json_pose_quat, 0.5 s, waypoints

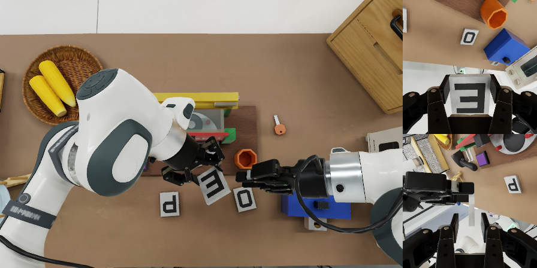R 457 -76 303, -4 86 -50, -40 -47 -79, 34. L 468 1 251, -40 -47 -79, 50 -83 24, 60. Camera 484 11 870, 13 1 -99, -1 -100 -1
{"right": {"position": [0.457, -0.076, 0.303], "rotation": [0.486, -0.850, 0.166, 0.118], "gripper": 0.034}, "left": {"position": [0.468, 0.001, 0.251], "rotation": [0.193, 0.921, 0.215, -0.262], "gripper": 0.060}}

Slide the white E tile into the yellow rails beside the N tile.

{"right": {"position": [0.452, 0.000, 0.257], "rotation": [0.485, -0.850, 0.167, 0.119]}, "left": {"position": [0.469, 0.002, 0.251], "rotation": [0.195, 0.921, 0.212, -0.263], "gripper": 0.020}}
